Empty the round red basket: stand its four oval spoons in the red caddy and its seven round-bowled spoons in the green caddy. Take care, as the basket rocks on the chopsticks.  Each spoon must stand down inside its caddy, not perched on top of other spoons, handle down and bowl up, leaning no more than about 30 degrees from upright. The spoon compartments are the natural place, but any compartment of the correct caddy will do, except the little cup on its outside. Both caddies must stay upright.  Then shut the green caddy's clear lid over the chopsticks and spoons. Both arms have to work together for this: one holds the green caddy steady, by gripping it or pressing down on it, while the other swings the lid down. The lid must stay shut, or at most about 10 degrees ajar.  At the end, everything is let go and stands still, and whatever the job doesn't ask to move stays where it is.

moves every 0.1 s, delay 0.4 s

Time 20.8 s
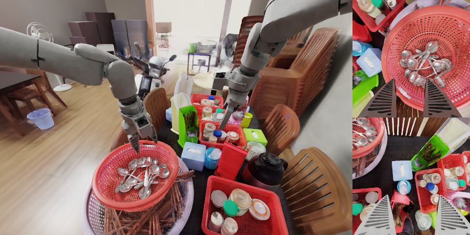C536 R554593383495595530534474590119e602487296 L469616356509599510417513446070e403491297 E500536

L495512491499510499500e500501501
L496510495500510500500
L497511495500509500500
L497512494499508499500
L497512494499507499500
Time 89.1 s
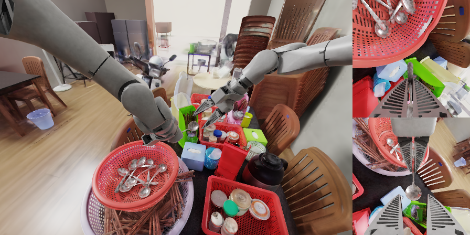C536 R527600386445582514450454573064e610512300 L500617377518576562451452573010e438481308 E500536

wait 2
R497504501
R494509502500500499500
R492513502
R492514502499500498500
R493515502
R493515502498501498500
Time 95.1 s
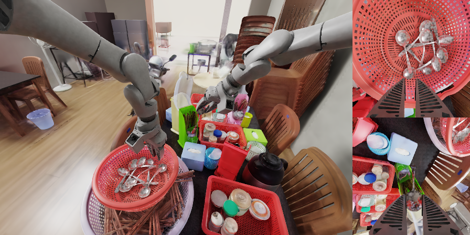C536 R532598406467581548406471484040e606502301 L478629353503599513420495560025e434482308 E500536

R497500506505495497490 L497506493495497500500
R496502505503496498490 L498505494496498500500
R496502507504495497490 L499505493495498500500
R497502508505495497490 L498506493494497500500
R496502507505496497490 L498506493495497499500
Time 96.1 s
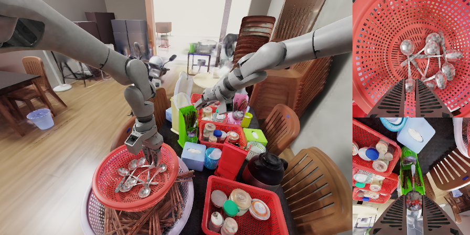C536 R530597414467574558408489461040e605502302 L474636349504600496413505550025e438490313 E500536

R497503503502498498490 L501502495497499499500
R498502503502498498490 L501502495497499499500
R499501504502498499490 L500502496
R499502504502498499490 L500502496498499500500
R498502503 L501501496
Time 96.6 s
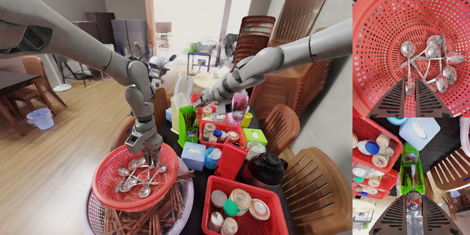C536 R529598416466572560410493457040e604503302 L474637348504600492412507547025e439492314 E500536

R498501502501498499490 L501501496
R498501503 L501501496498499500500
R499501503502498500490 L501501496
R499502502 L500501496497499500500
R498502501501499499490 L500501495
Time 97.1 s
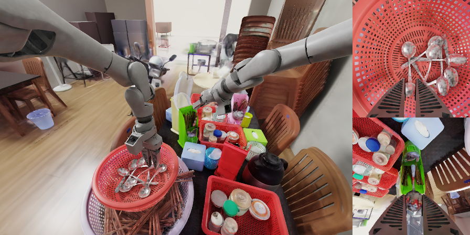C536 R528598417466572561411496454040e604503303 L473638348504599491411508546025e440493315 E500536

R497502501501498499490e496497502 L501501495
R498501503 L502501495498499499500
R498498504502499499490 L501501495
R497497504503499499490 L501501496
R498499502 L501501496
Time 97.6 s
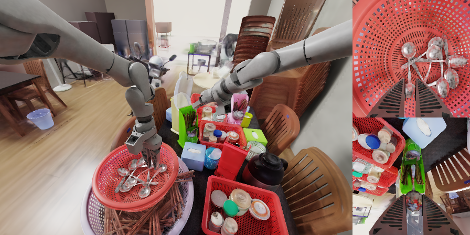C536 R528600418465571561412498452040e603504304 L473639348504599489411508544025e440494315 E500536

L501500496
L501499497
L501499497
L501499497
L501500498
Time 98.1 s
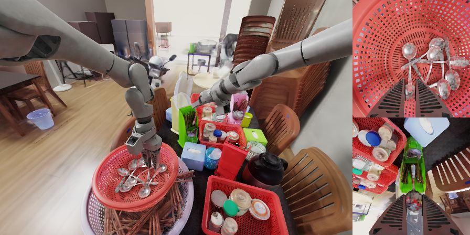C536 R527599419465570563413500451040e602503304 L473640347504599488410509544025e440495316 E500536

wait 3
R499505502501500501490 L501506498
R498509505502500502490 L501512498
R498513505502500502490 L501515498499500500500
R498513505502500502490 L501516499
R499512506502501503490 L500516500
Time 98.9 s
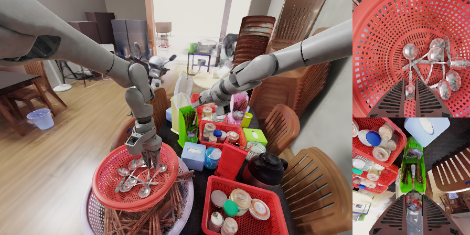C536 R527599419465569563413501451040e602504304 L473640346505599487410510543025e440495316 E500536

R499512507502501503490 L500516500
R500508505 L500511501
R500510503 L500508501
R500512502 L500507502
R499515502 L500508502
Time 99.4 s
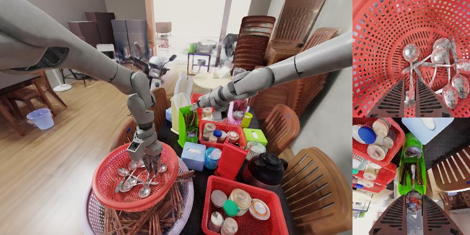C536 R525605422462566566413499451040e603509305 L474646344505599485410511543025e441500317 E500536

R499515502 L500508502
R499515502499500499490 L500508502
R499515502 L500507502
R499515501 L500507502
R498510500 L500505503
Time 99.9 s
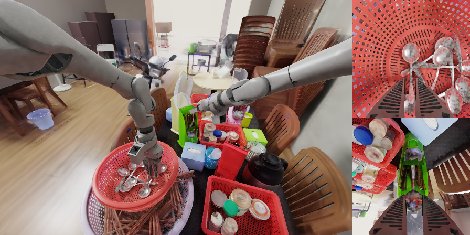C536 R525611423462565566413499451040e602513307 L474650344505599485410511543025e442502318 E500536

R498509501 L500503503
R498511502 L500501504
R497514502 L500501504
R497515501499500500490 L500501503
R497515501e492505505 L500501503
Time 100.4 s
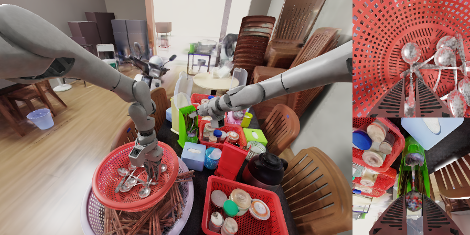C536 R525617423463566566413500452040e600517309 L474653343505599485410511543025e442504319 E500536

R497514501 L500501502
R497514501499499500490
R498510501
R499512500 L500500500500500500475
R499514500 L500500500500500500475
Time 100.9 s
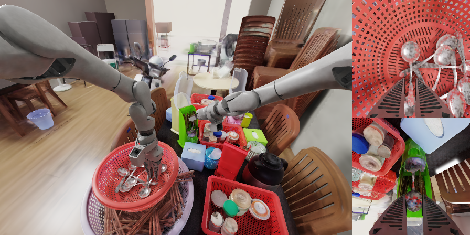C536 R525625424464566565413500452040e598521310 L474653344505599486410510543025e442504319 E500536

R498516500498500500490 L500500500500500500492
R498515501 L500500500500500500493
R498515500 L500500500500500500493
R497515500 L500500500500500500493
R496514501
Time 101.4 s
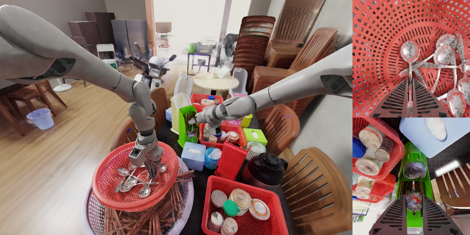C536 R525631424464567565413500451040e596525312 L474653344505599486410510543008e442504319 E500536

R496509501
R496503501499500501515 L500495500
R496498501500500501515 L500491500
R497498500500500501514 L500487500
R498498500 L499486498
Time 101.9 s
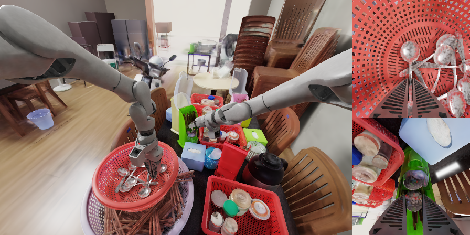C536 R525638425464568564413500451040e593529313 L474653344505599486410510543008e442504319 E500536

R501494498 L499485498
R503490494 L500484497
R505486493 L500483498
R507486494 L500483498
R507485494 L500483498
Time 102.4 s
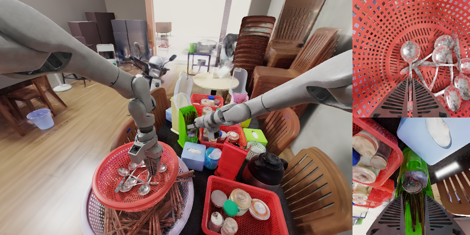C536 R524639424464568563413499451053e593530313 L474649345505599486410510543008e442501318 E500536

R507486493 L500482498
R507486493 L500482498
R507486494 L500483498
R505489497 L501488498
R505489497 L501488498
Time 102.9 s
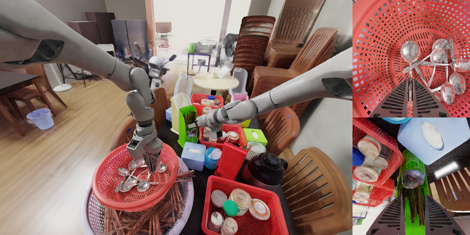C536 R526634420463568563413499451053e597524311 L474641345505599486410510543008e441496316 E500536

R506489494 L501485497
R506486493 L500483498
R506486494e505484495 L500483498
R506486494e504484495 L500483498
R504484494 L501482498
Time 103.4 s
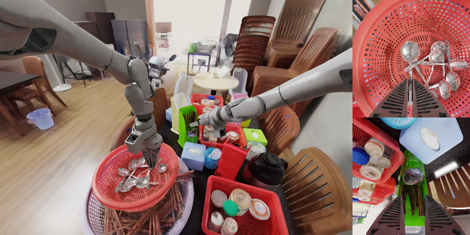C536 R528628417463568563413499451053e601519308 L474635345505599486410510543008e440492314 E500536

R504484494 L501482498
R506485494 L500483498
R505490496 L500488498
R503495499 L500494497
R503499500 L501497497
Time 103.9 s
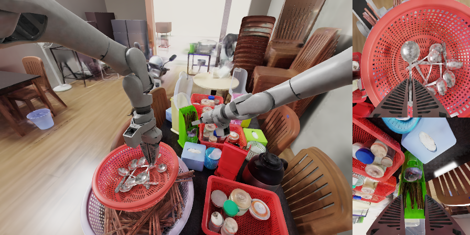C536 R530622413463568563413499451053e604513305 L474627345505599486410510543008e440487312 E500536

R502501500 L501498497
R502501500 L500498498
R502501499 L500498498
L500498498
hold
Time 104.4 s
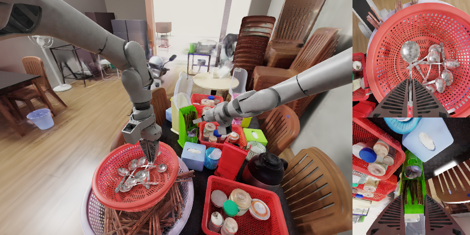C536 R531619412463568564413499451053e605511304 L474624345505599486410510543008e440485311 E500536

hold
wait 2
R499494498496503502512 L501497501500493499493
R498489495493506504512 L503494502500487498493
R495486496494506504507 L501494505501488498493
R496487495494506504500 L501494507501487497493
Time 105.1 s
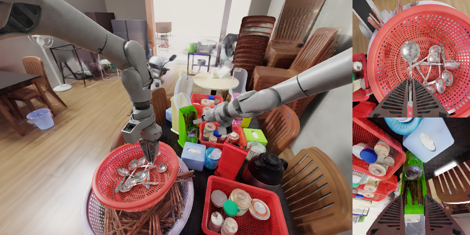C536 R531619412464568564413499451053e606510304 L474624344505599486410510543008e440485311 E500536

R496486495493507505500 L502494507501484497493
R496488497494506504500 L501495506501488498493
R496488496494506504500 L501494507501488497493
R496487495492507505500 L502494508501484496493
R497488498495505504500 L501496507501488498493
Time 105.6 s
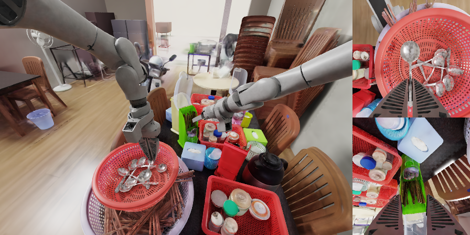C536 R531615409466573560409489460064e605507303 L476621345512598487404515524008e437482309 E500536

R498488498495506504500 L502496507501487498493
R496487495492509505500 L503495508500483497493
R496489498495506504500 L501497507501488498493
R497490498495505504500 L501497508501488498493e484499494
R496489495492508505500 L504496509500483497493e479500492
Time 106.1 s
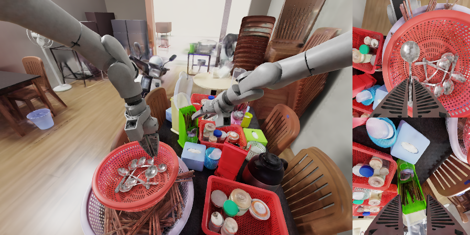C536 R530611407466577554406479472064e605505302 L478618347519598490402520502008e433479306 E500536

R495486494490509506500 L506495511500480495493
R495487494491509506500 L505496512501480495493
R495488494491509506500 L504497512501480496493
R495489494491509506500 L506496512501480496493
R495489494491509506500 L505497513501480496493e484500492
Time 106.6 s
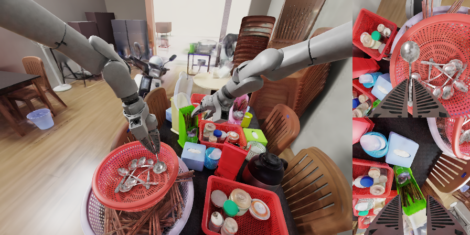C536 R529606404467581548406469488064e605503302 L481616351527596496406525476008e427478303 E500536

R495490494491509506500 L505498513500480496493e483502493
R495491494490509506500 L506498513500480496493
R494492494490509506500 L505499512500480497493
R494494493491509506500 L506498514501480496493
R494494493491509506500 L506499514501481496493e492503498
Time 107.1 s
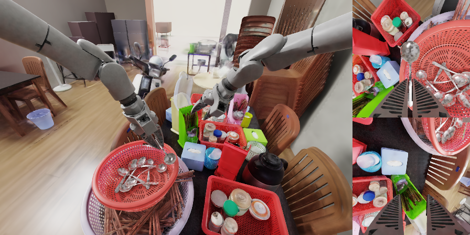C536 R527602400466585540409459509064e604502302 L485613356534594507423532445008e421476299 E500536

R495494494490509507500 L506500513500481496493e494504499
R495495494490509507500 L505502512500480496493
R495497493490509506500 L505503513500480497493
R495497493491509506500 L505503512500480497493
R495498494491509506500 L504504511500481497493
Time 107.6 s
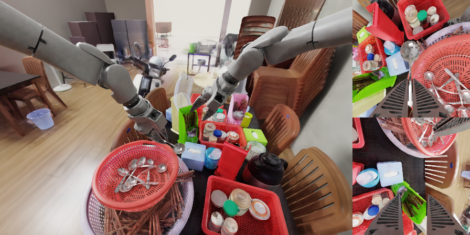C536 R525598396462588530418453532064e603503303 L490612364537591520452537421008e417476297 E500536

R496499495491509506500 L503505510500483497493
R497499498494506504500 L501505506500489499493
R497499498495506504500 L500505505500489499493
R496499497494507504500 L502504507500487498493
R497500497494507504500 L501505506499488499493
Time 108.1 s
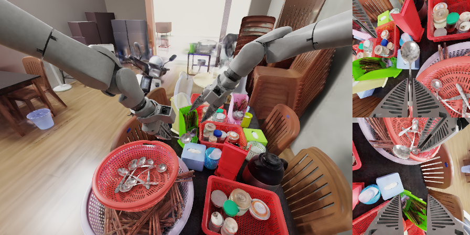C536 R524598392457588522428452550064e603504304 L494611370535588531481539410008e418477298 E500536

R496500497494506504500 L501506506499489499493
R497500498495506504500 L500504508500489499493
R497500498495505504500 L499504507500490499493
R497500498495505503500 L499504506501491499493
R497500500497503502500e498499501 L498503504501495500493
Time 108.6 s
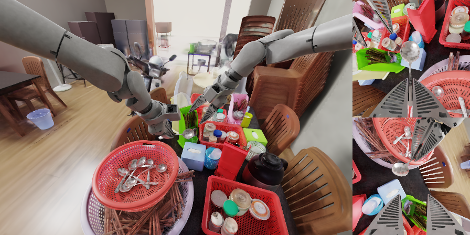C536 R523598390454587517436454562064e604506304 L496612373532587538502539408008e420479301 E500536

R497499500498503502500 L498504502500495501493
R497499499497503503500 L499503503500494500493
R496498500497504503500 L499503505500494500493
R499501499497504502500 L499503504500494500493
R498501499497503502500 L499503504500494500493
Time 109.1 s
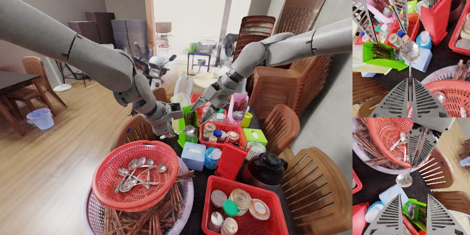C536 R522599388451586514443457570064e604507304 L497612376528586542518539410008e422481303 E500536

R498501498497503502500 L498503503500495500493
R498501500498503502500 L498502504500496500493
R498500500498503502500 L498502503500496500493
R498500499498503502500 L498502503500496500493
R498501498497502501500 L498503503500496500493
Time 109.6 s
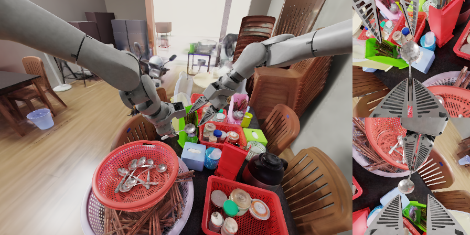C536 R522598387449585512447458574064e604508304 L498613378526586545527538411008e424482305 E500536

R498501499497502501500 L498502503501496500493
R497500500498503502500 L498502503501496500493
R497500500498503502500 L500502502500496500493
R497499500498503502500 L501502502500496500493
R497500500498502502500 L500502503500496500493
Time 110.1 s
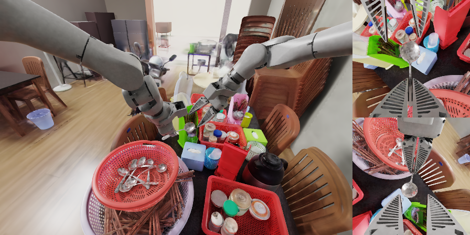C536 R522599386448585511451460577064e605508304 L499613379524585546534537414008e426483306 E500536

R498500500498502502500 L500502503500496500493
R497500500498503502500 L500502503500496500493
R497499500 L499502502
R498499501 L499501502
R498498502 L499500502
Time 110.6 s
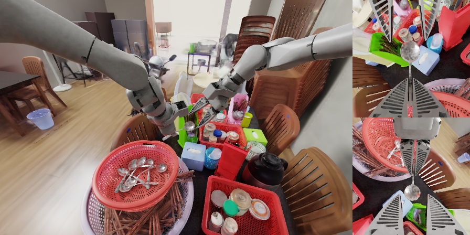C536 R521600385447584510454462580064e605509304 L499613380521585548541537416008e427483307 E500536

R498498502
R498498502
R498498502
R498498502
R499499501
hold
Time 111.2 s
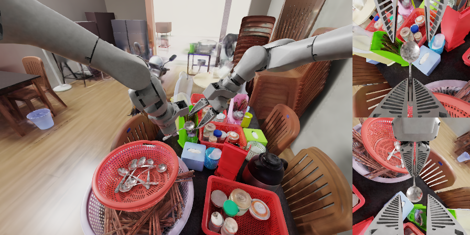C536 R521600385446584510456462581064e605509303 L499614380521585548543537417008e428484307 E500536

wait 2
R497505501499499500500
R493510502
R491514499498499500500
R491514499497499500500
R491514500
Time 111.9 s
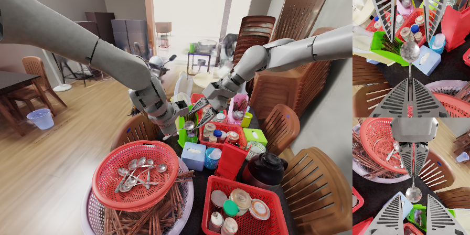C536 R521599386446583510457462582064e605510304 L499614381520585548543537417008e428484307 E500536

R491516498498498500500
R491514499498498501500
R494508498
R498504496
R500501497499500500460
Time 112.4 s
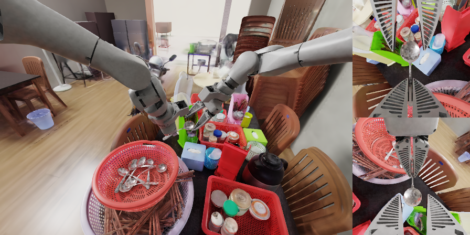C536 R517605387446584508456464582064e601514307 L499614381520585548543537417008e428484307 E500536

R500501497499500500460
R500501497499499500460
R500501498500499500460
R500501498500500500460
R500501498500500500460
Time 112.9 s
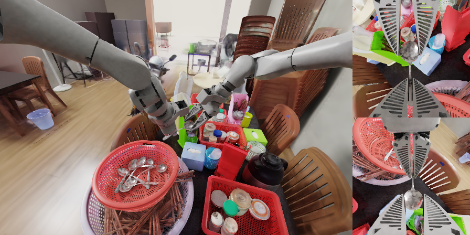C536 R515608387445583506456464582043e600516309 L499614381520585549543537417008e428484307 E500536

R500500500 L501500500500500500519
L501500500500500500519
L501500500500500500517
hold
hold
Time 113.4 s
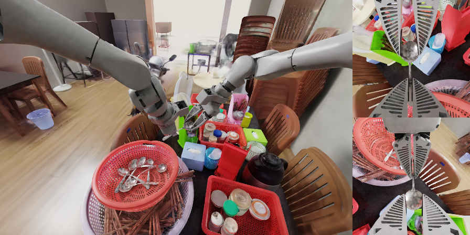C536 R515608387444583506456465582041e600516309 L499614381520585548542537417008e428484307 E500536

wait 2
R505499502 L499495497
R508497503 L498490494
R510496503 L497486492
R510496503 L495486492
R509496503 L495486492
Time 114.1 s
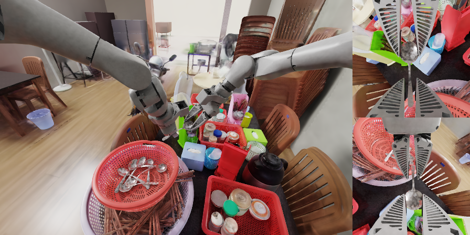C536 R515608387444583506456464582040e600516309 L499614380520585548542537417025e428483307 E500536

R508497503 L495488493
R505497504503497498490 L492496493499498500490
R503497505506494497490 L488504493498496500490
R500495507508492496490 L486509492497495501495
R500496506506494497490 L490507494497497501500
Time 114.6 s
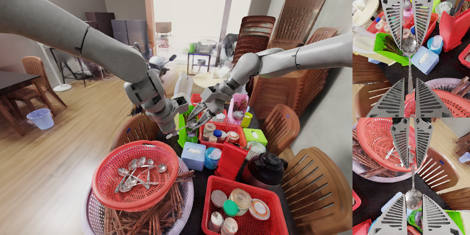C536 R520606389445583506456465582040e601516308 L498608377520585548543537417025e426480304 E500536

R499496506506494497490 L489507494497497501500
R501496506508494497490 L486509493496496501500
R501495507508493497490 L485509493496495501500
R500495504506494498490 L487507495497496501500
R500496505506494497490 L487508495498496501500
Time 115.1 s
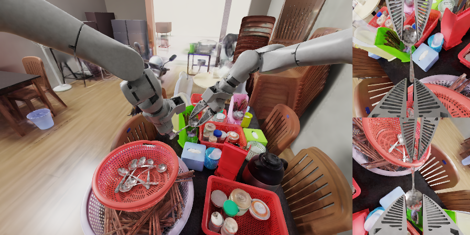C536 R522605391449586508446461574040e600515309 L494609375518587547548534419015e424479303 E500536

R501495505507493497490 L485509494497495501500
R500495504508493497490 L486509492496495501500
R500496503506494497490 L488507494497496501500
R501495503506494497490 L486507494497496501500
R501495504507493497490 L485508493497495501500
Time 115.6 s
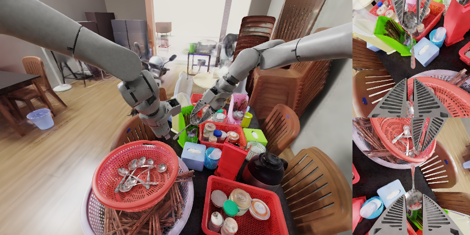C536 R523604394454588513436456563040e599513309 L489612372514589543553530421015e423480303 E500536

R501494504507493497490 L484509493497495501500
R501495503506494497490 L487508494497496501500
R501495503506494497490 L487507493497496501500
R501495503507493497490 L485507493497496501500
R501495503508493497490 L485508493497496501500
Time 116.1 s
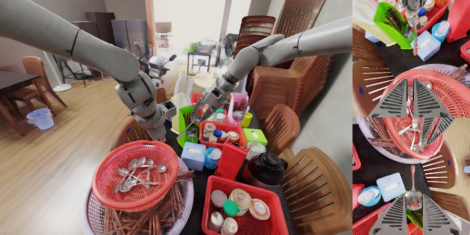C536 R525603396458589519427454550040e599510308 L483615369510591540559527424015e422481303 E500536

R501495502506494497490 L487507494497496501500
R501494504506495497490 L486507493497496501500
R501495505507494497490 L485508492496495501500
R501495505508493497490 L485508492496495501500
R502496504506494497490 L487507494497496501500
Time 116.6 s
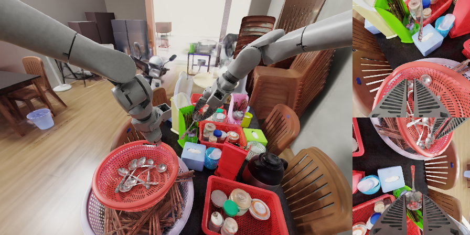C536 R527601397461589524419455537040e600506307 L478619367507593536564523427015e421482303 E500536

R501495504506494497490 L487508493497496501500
R501496504507493497490 L485508493497495501500
R501495504508493497490 L485509493497495501500
R501496504506495497490 L488507494497496501500
R500495505506495497490 L488507493497496501500
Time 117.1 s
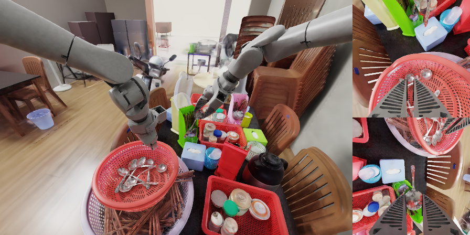C536 R528600400464588530413457523040e600503305 L473622364504595532570520431015e420482303 E500536

R501496506507493497490 L486508493496496501500
R501496506508492497490 L485509492496495501500
R500497504506495498490 L489508493497496501500
R499496504506495497490 L489508493497496501500
R500496506508493496490 L488509493496495500500
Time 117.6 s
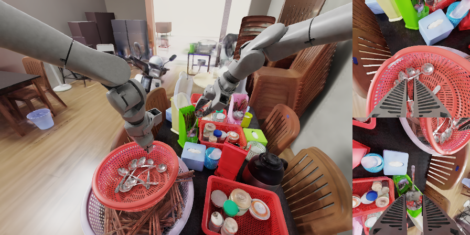C536 R529599402467587537408461508040e601501304 L467625362501596528575518436015e419484304 E500536

R500496507508492496490 L486509493496495501500
R499497505505495498490 L490507494497496501500
R498497506506495498490 L490507494497496501500
R498498507508493497490 L488509493496495501500
R498498508508492496490 L486510492496495501500
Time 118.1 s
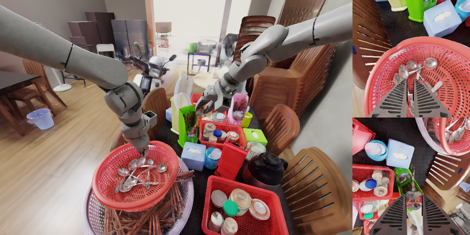C536 R531598404468584543406468493040e603500302 L462629359498597522580515441015e419485304 E500536

R498498505505495498490 L490507494497497501500
R497499505505495498490 L491507495497497501500
R497499507507493497490 L491508494497496501500
R496499508507493497490 L490509493496496501500
R496500506505495498490 L491508495497496500500
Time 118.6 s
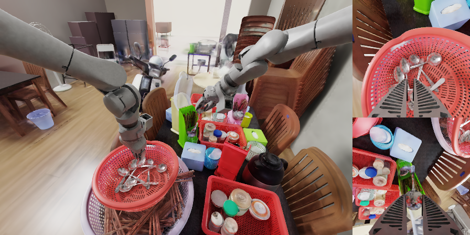C536 R531597408468581550405476479040e603499302 L457632357496598517584513447015e419487306 E500536

R496501505505495498490 L492508495497497500500
R495503505505494497490 L494507494497497500500
R495503505505495497490 L495507494497497501500
R495502505505495498490 L495507495497497501500
R496502504504496498490 L493506496497497501500
